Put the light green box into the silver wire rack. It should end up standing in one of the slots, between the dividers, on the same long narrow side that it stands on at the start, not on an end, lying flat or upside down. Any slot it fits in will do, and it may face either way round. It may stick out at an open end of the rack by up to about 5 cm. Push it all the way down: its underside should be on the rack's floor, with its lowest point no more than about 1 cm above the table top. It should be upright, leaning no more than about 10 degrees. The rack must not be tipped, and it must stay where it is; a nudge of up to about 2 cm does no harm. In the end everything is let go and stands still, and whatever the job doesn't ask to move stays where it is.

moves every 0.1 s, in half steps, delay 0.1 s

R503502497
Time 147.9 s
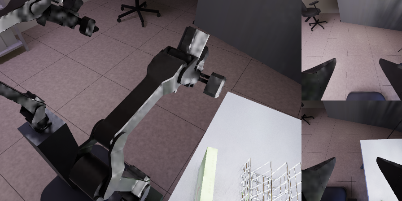C549 R539612368543564564582502443086 L440611442548561564580499440086

R509506488496500499500
R519514475489500496500
R528518463483500496500
R537524448479500497500
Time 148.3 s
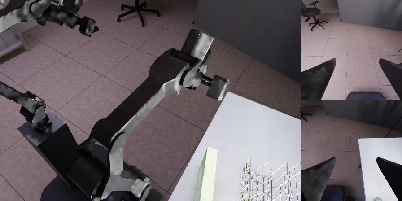C549 R542614365544566561582498443086 L440611442548561564580499440086

R538526435475498498500
R540530425472498496500
R539532415471498499500
R533536406470496503500
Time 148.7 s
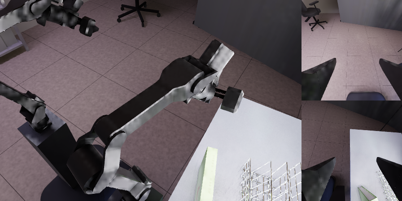C549 R549619351545575549582487445086 L440611442548561564580499440086

R526536399471494507500
R516534395471492509500
R508530395476492510500
R498528398478492511500
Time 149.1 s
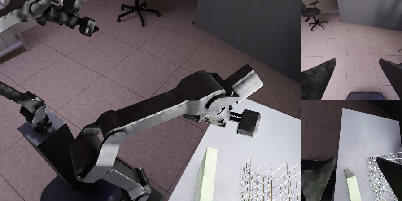C549 R554626331539585534585481452086 L440611442548561564580499440086

R491524399482490512500
R482522406487490513500
R477518413491490514500
R471514423495492514500
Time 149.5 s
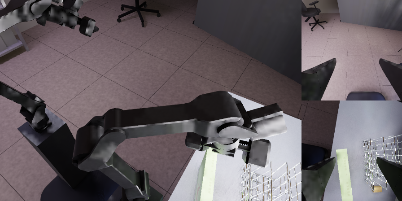C549 R552631311529592527590484460086 L440611442548561564580499440086

R467510432499492513500
R467508440502492510500
R470506450504492507500
R472504459505494505500
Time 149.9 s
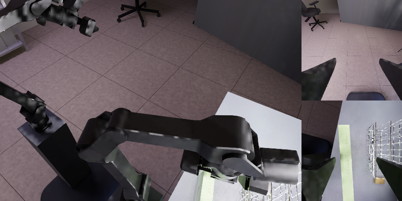C549 R546633297520594528593491465086 L440611442548561564580499440086

R474502469505496503500
R478500476505496503500
R484500485
R491500490
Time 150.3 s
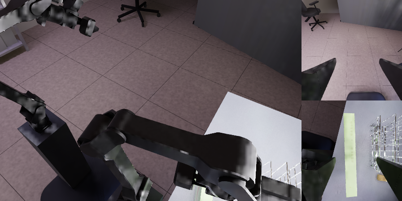C549 R541633291517593532594494468086 L440611442548561564580499440086

R497500497
hold
hold
hold
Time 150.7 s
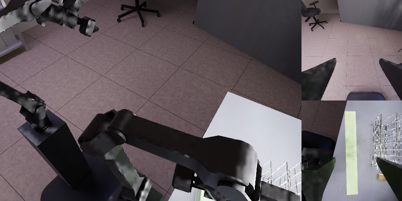C549 R540633290517593532594494467086 L440611442548561564580499440086

hold
R499510504502498501477
R498522509503498503477
R499528513503498505489
R499526513503498505509
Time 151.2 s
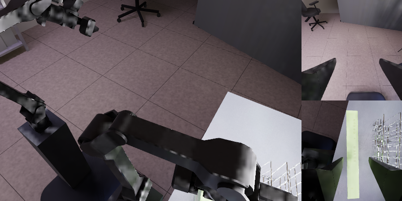C549 R540636292514593534595497469064 L440611442548561564580499440086

R498524511503498505500
R498522511501498506500
R500522508501498506500
R499520506
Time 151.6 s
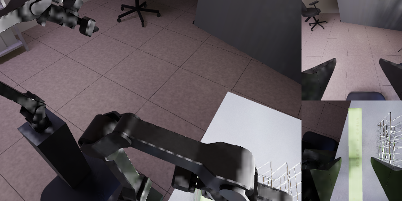C549 R540640294511593536595501470061 L440611442548561564580499440086

R499518506503500503500
R499514506
R499510504501498504500
R499510502500498502492
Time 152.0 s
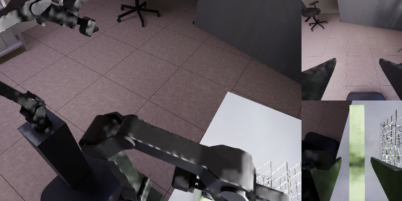C549 R540644295509592537595503470061 L440611442548561564580499440086

R500510502500500500492
R500512500
R500510500500500500505
R500510500
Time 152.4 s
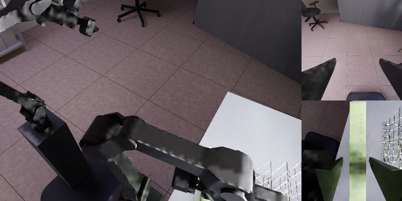C549 R540646295508593537595504470054 L440611442548561564580499440086

R500508500
R500508500
R500506500
R500508500
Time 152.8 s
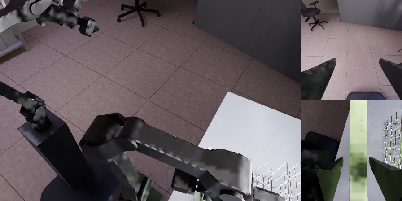C549 R539648295508593537595504470054 L440611442548561564580499440086

R500508500
R500510500
R500508500
R500506500
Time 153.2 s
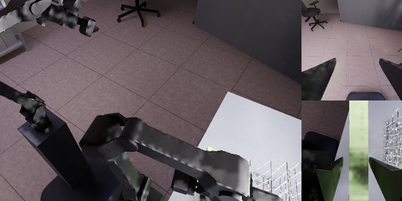C549 R539649295508593537595504470054 L440611442548561564580499440086

R500506500
R500508500
R500504500500500500460
R502500500500500500460
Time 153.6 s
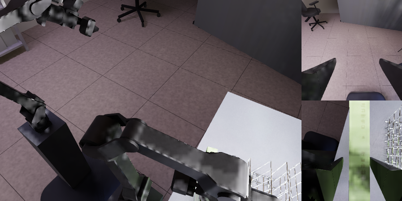C549 R539651295508593537595504470039 L440611442548561564580499440086

R500500500500500500462
R502498500500500500474
R502498500500500500474
R502500500500500498474
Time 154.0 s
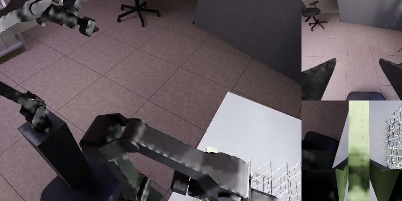C549 R539651295507592537595504470027 L440611442548561564580499440086

hold
hold
hold
hold
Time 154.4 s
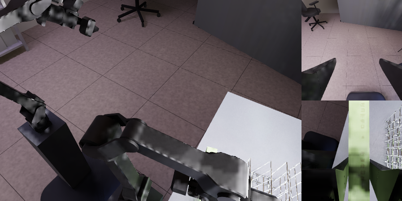C549 R539651295508593537595504470027 L440611442548561564580499440086

R501478504500502498490
R503458505498504499490
R510426508495506495490
R513406511494508491490
R515414511493508489490
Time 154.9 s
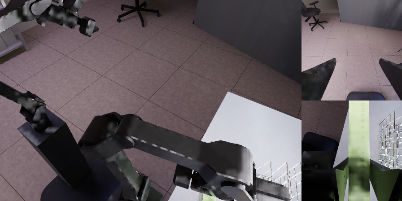C549 R541638297512593534594500467027 L440611442548561564580499440086

R515432511494508491490
R508464506497504495490
R502486501
hold
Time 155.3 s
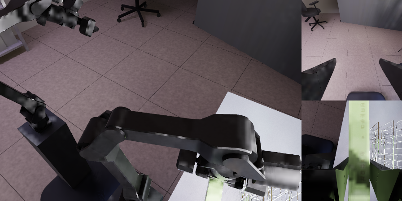C549 R543629298517594531593495463027 L440611442548561564580499440086

hold
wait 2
R508494500
R530482497499500496490
R557468491500500492490
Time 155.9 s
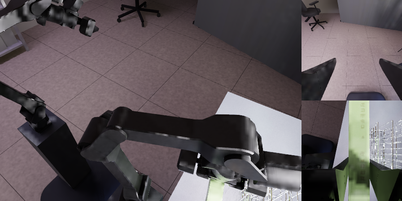C549 R544629298517594531593495464027 L440611442548561564580499440086

R580458489500498490490
R592458489499498488490
R596462488501498487490
R588468489502498489490
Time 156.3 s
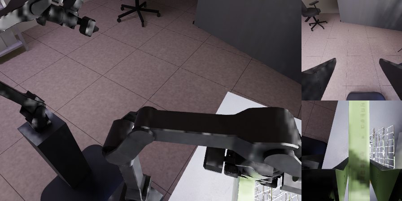C549 R560621296523592531593488465027 L440611442548561564580499440086

R572476491500498490490
R544486496501498494490
R518496498
R504498499
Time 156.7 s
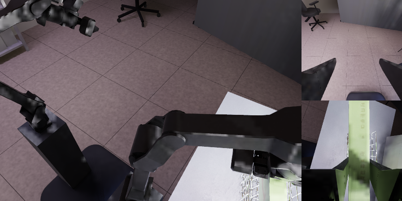C549 R573618294528591532593484466027 L440611442548561564580499440086

hold
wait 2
R504510499500500502490
R508522498502500508490
R510528498502500510490
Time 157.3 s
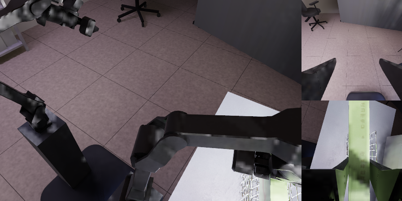C549 R573620294526591532593486466027 L440611442548561564580499440086

R510528498502500510490
R510526498502500508490
R510528498502500510490
R508522498502500508490
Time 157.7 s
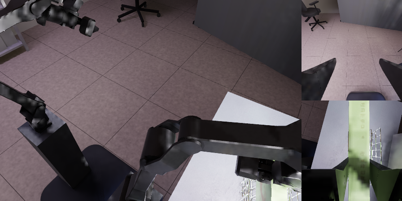C549 R575625294520592533594492466027 L440611442548561564580499440086

R508524498502500508490
R506526499502500508490
R506528499502498508490
R508528498502498510490
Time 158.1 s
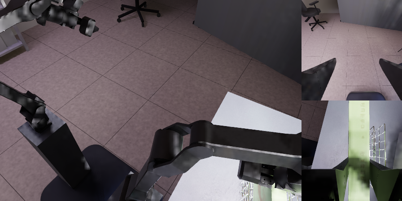C549 R577631293514593535594499466027 L440611442548561564580499440086

R508528498502500510490
R508528498502500508490
R504522499501500506490
R502522500
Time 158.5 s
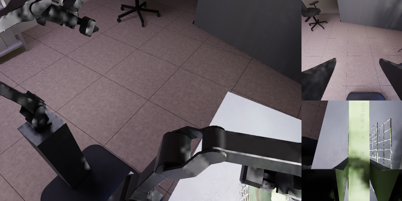C549 R578635293509593536594504466027 L440611442548561564580499440086

R500524500
R498524500
R498522500
R498520500
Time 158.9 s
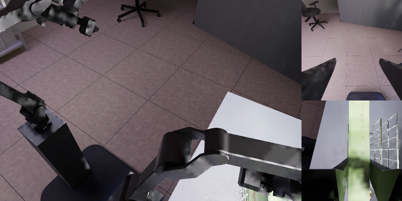C549 R578641293508593536594505466027 L440611442548561564580499440086

R498518500
R498514500
R498514500
R498512500
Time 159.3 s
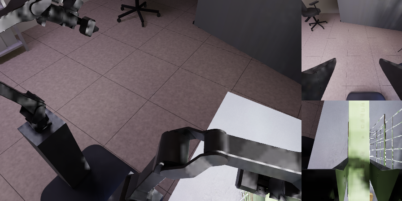C549 R578644293508593536594505466027 L440611442548561564580499440086

R498512500
R498508500
R498506500
R498506500
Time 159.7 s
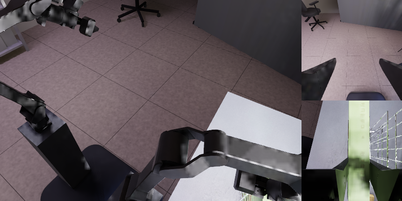C549 R578646293508593536594505466027 L440611442548561564580499440086

R498508500
R500510500
R500510500
R498506500
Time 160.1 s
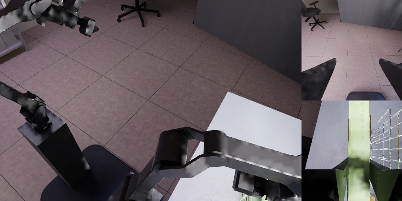C549 R577648293508593536594505466027 L440611442548561564580499440086

R498506500
R498508500
R500508500
R498506500
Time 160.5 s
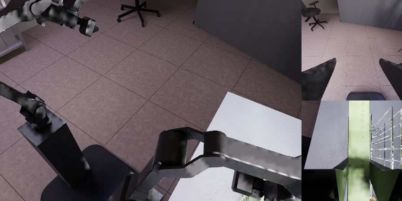C549 R577649293509593536594504466027 L440611442548561564580499440086

R498510500
R500508500
R498506500
R498504500
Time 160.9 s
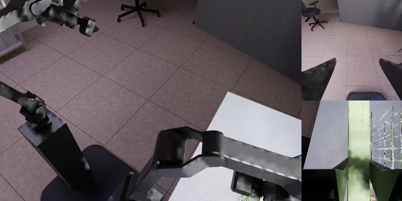C549 R577649293509593536594504466027 L440611442548561564580499440086

R498504500
R500506500
R500506500
R498504500
R498504500
R498504500500500502523
R500504500500500502523
R500504500500500502522
hold
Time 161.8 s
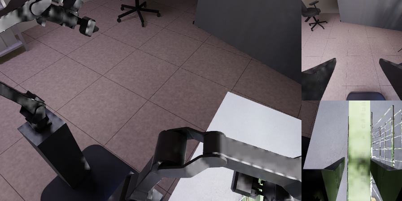C549 R577650293509593536594504466049 L440611442548561564580499440086

hold
hold
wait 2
R500480498
R499462494
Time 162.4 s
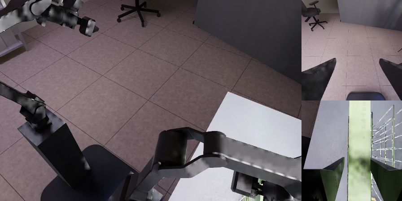C549 R578649293509593536594504466048 L440611442548561564580499440086

R498436490500500498509
R495420489500500500509
R496422491498502492509
R496434491499506486500
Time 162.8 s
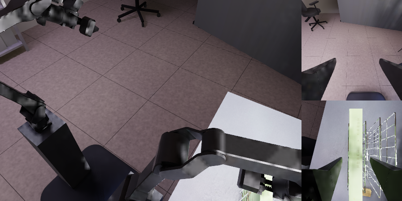C549 R577637292510593536594503466058 L440611442548561564580499440086

R501466494500504490500
R501488496
hold
hold
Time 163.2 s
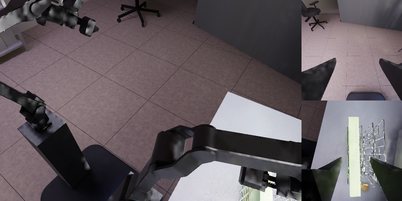C549 R577630290516592536593498464059 L440611442548561564580499440086

hold
hold
hold
hold
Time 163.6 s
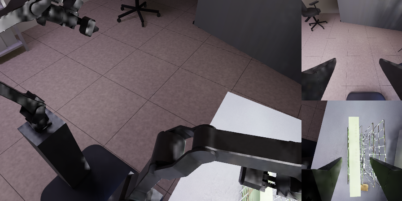C549 R577630290515592536593498464059 L440611442548561564580499440086

hold
hold
hold
hold
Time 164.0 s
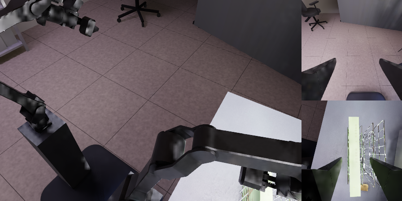C549 R577630290515592536593498464059 L440611442548561564580499440086

hold
hold
hold
hold
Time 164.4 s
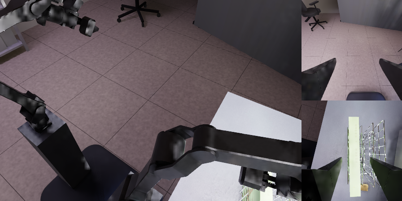C549 R577630290515592536593498464059 L440611442548561564580499440086

done
